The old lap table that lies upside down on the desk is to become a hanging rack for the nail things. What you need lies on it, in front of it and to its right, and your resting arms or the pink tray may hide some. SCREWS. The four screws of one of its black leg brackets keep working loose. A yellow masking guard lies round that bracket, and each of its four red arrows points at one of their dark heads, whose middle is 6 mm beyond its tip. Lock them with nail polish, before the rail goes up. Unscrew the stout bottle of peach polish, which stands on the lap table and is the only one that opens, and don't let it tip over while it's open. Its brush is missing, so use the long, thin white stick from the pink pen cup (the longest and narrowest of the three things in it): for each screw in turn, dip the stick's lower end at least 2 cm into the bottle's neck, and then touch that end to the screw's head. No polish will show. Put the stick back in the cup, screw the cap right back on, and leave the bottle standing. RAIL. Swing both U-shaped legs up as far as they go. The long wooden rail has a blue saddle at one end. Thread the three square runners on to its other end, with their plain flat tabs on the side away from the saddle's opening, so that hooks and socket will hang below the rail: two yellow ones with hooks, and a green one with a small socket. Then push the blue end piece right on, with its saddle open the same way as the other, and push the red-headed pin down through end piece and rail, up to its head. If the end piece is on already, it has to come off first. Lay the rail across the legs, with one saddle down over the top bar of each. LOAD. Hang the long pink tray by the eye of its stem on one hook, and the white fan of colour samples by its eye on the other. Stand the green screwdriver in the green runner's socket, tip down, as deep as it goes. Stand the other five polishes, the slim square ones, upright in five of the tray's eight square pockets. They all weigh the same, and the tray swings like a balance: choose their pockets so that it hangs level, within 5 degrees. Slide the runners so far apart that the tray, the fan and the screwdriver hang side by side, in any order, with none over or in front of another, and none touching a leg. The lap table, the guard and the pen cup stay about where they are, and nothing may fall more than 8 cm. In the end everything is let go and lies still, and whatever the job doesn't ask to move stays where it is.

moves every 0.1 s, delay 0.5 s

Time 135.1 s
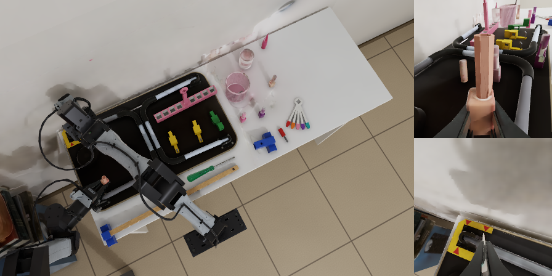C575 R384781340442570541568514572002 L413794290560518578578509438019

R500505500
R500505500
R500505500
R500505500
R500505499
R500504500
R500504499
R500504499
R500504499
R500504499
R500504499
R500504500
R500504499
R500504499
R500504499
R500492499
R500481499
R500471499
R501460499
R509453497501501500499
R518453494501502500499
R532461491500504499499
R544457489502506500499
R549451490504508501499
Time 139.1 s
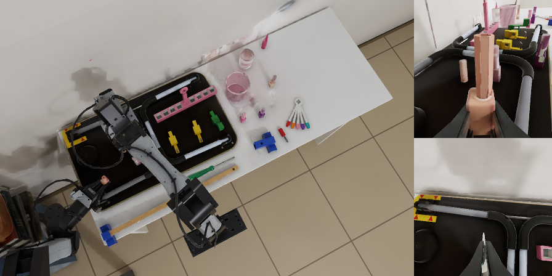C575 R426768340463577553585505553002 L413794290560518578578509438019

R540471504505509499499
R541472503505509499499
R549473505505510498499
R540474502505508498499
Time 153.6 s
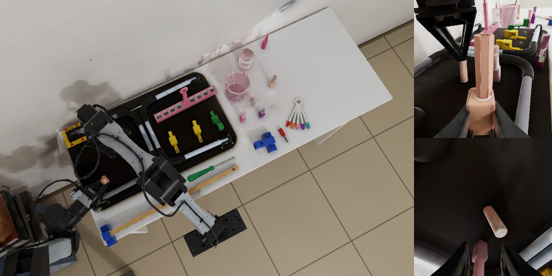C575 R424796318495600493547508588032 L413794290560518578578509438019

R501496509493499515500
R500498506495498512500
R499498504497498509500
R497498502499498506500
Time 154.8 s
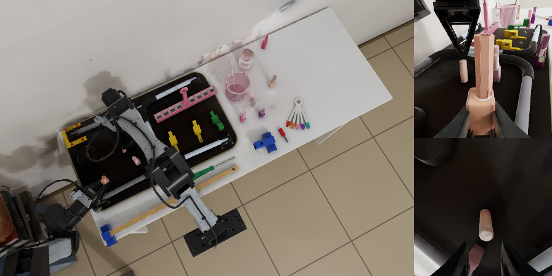C575 R425796321475594478542531585032 L413794290560518578578509438019

hold
R498506498
R496511497
R495513496
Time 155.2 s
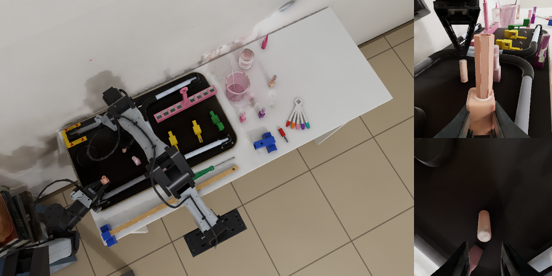C575 R425797322474594479542531585032 L413794290560518578578509438019

R494508498
R494507499
R493507498
R493508496
R492508495
R492509494
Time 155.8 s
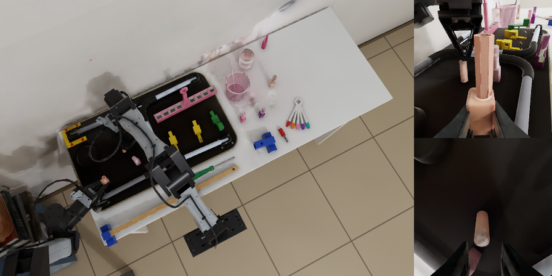C575 R425800321474594478542531585032 L413794290560518578578509438019

R492509494
R493506495
R494503497
R495503497
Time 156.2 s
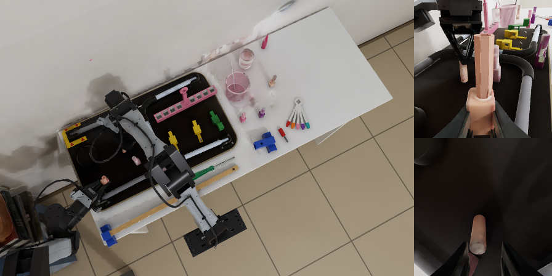C575 R425802321473594479541531586032 L413794290560518578578509438019

R495502496
R495502496
R496502496
R498502498
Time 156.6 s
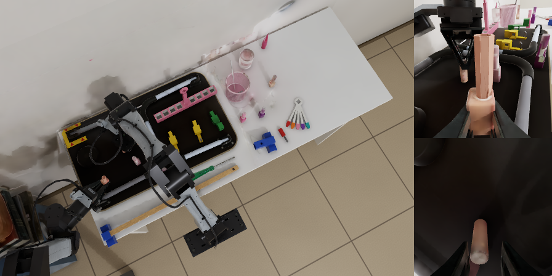C575 R424804321473594479541531586032 L413794290560518578578509438019

R500502500
R500502501
R500502501
R500502501
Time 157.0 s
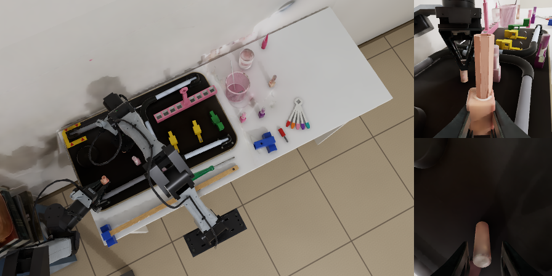C575 R423804320473594479541531586032 L413794290560518578578509438019

R500502501
hold
hold
hold
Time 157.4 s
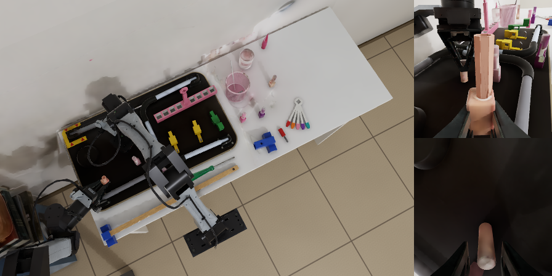C575 R423804320473594479542531585032 L413794290560518578578509438019

hold
hold
hold
hold
hold
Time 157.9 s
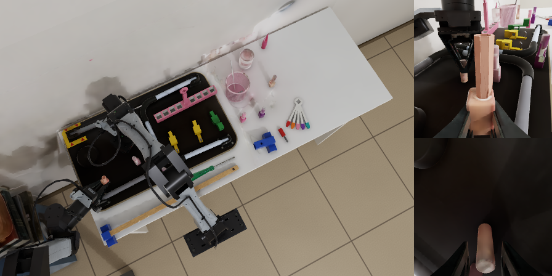C575 R423804320473594479542531585032 L413794290560518578578509438019

R501500500501500499495
R501500500501500499495
R501500500501500499490
R501500500501500499490
R501500500501500499490
R500500500501500500490
R500500499500500500492
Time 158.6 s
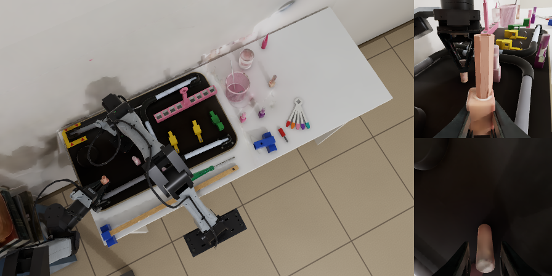C575 R423804320473594479542531585026 L413794290560518578578509438019

R500500499500500500493
R500500499500500500495
R500500499500500500495
R500485499500500500505
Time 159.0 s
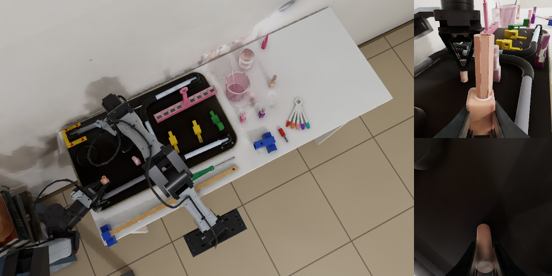C575 R423804320474594479542530585016 L413794290560518578578509438019

R500470499
R505459493501499500500
R510454486501498500500
R520448474501496499500
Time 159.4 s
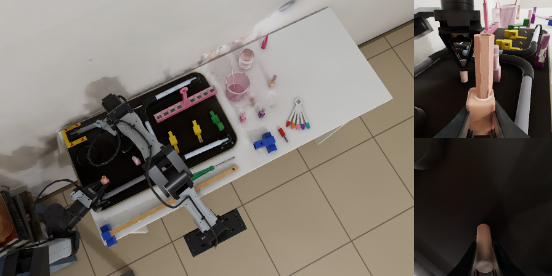C575 R423804320474594479542530585015 L413794290560518578578509438019

R524439468501495500500
R521445461503491500500
R518456457505487499500
R510474453506483498500
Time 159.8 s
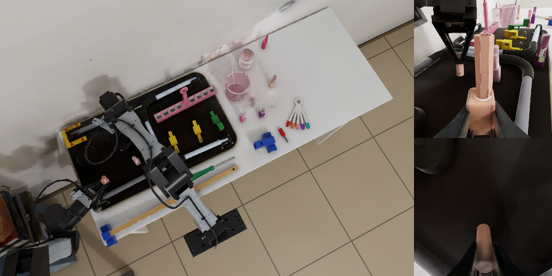C575 R423798320474595480542529586015 L413794290560518578578509438019

R504484453508480497500
R500483456509480498500
R498477461510481499500
R495471470510485500500
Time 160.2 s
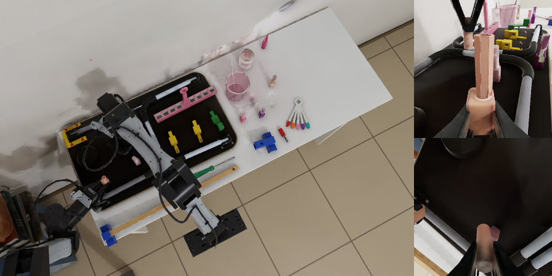C575 R427780308474595484535525590015 L413794290560518578578509438019

R494470476508488500500
R490473488506492500500
R488477497504495500500
R490485501502498499500
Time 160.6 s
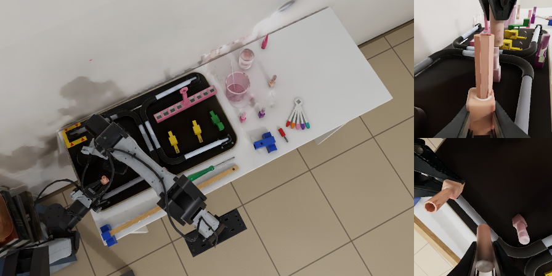C575 R425776294480597486516517597015 L413794290560518578578509438019

R492495502500499497500
R494498500499499496500
R494497500499499497500
R497499500
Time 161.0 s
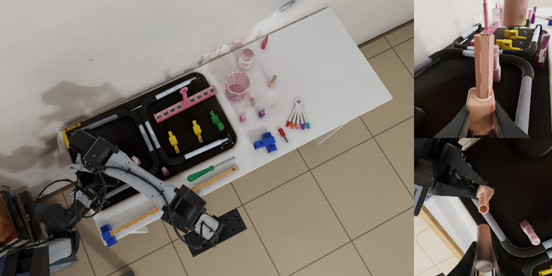C575 R419767289478597492507510599015 L413794290560518578578509438019

R500504498
R502508498
R501511498
R500509499
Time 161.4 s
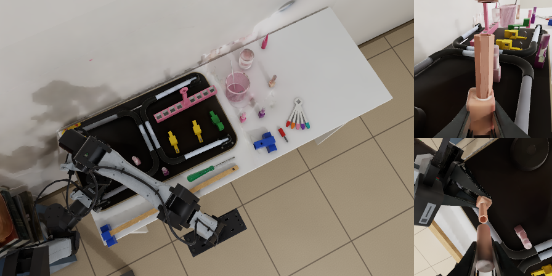C575 R416766290479598492505509599015 L413794290560518578578509438019

R499503501
R498500502
hold
hold
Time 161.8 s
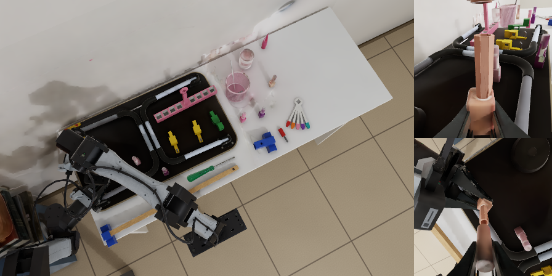C575 R417768289482598491505510599016 L413794290560518578578509438019

hold
R500502502
R500504502500501499500
R498509501
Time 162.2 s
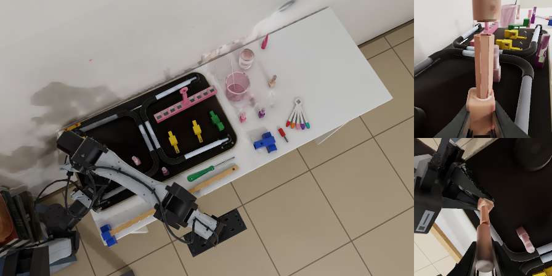C575 R416769289482598491505510599016 L413794290560518578578509438019

R497514499
R496521498
R495523497
R495520498
R497512499
R497511498 L500494502
R497511497 L500491503505501501490
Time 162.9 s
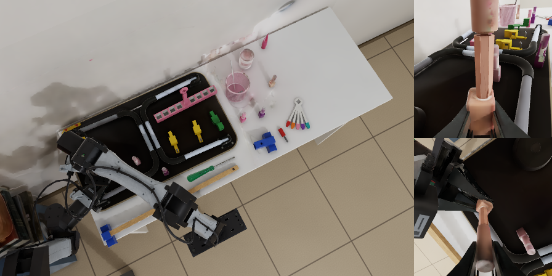C575 R415773289482598491506510599016 L413794289560519578578508438019

R498513497 L501489503505501501490
R497515496 L501489503505501501490
R497517496 L501489503505501501490
R496519496 L501488503506501501490
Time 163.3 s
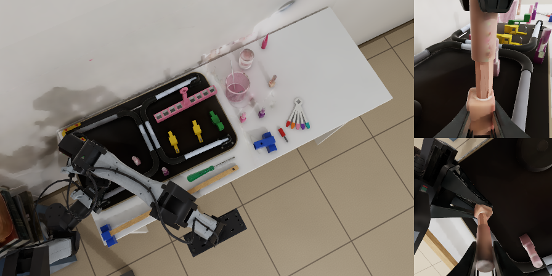C575 R414777289482598491507510599016 L413797289559522577578505438019

R496520496 L501488503506501500490
R497519495 L501487503506502500490
R498519495499498497500 L502488503505502500490
R498519495494519495500 L502488503505502500490
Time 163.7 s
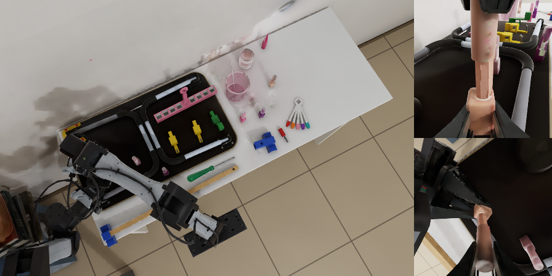C575 R414777289481598492507509599016 L412797289559523577579505439019

R499519495489541493500 L503488503505502500490
R499519495486558492500 L503488503505502499490
R498519495484567491500 L503489502504502499490
R498518496483571491500 L501497501
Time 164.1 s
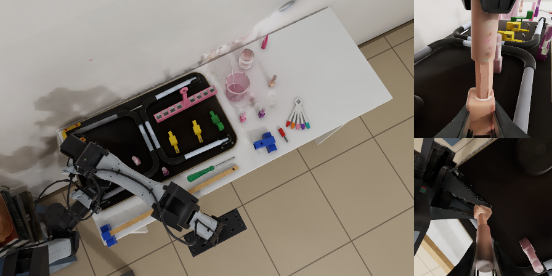C575 R414777289479598493509509599016 L412797289558523578579506439019

R499513497482574491500 L500511497495499500490
R500514496482576491500 L500511497495499500490
R500513496482576491500 L499511497495499500490
R500513496481577491500 L499510497495499500490
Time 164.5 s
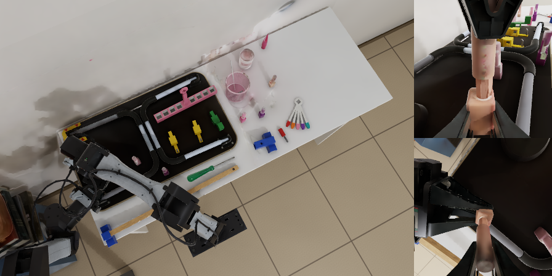C575 R413779289479598494557517580016 L412792291560516578578511438019

R500513497481577491500 L499510497495499500490
R500512497481577491500 L499509497496499500490
R500512497482577491500 L499509498496499500490
R499511497486558493500 L498508498497498500490
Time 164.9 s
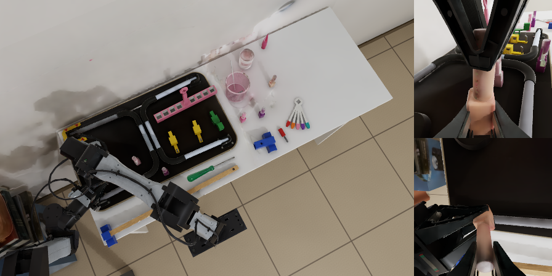C575 R414779289480598494594521529015 L413792290560516578578510438019

R499511498490538495500 L498507499497498501490
R498510498494521496500 L497507499497498501490
R498510498495514497500 L497507500497498501490
R498509498496510498500 L497506500498498501490
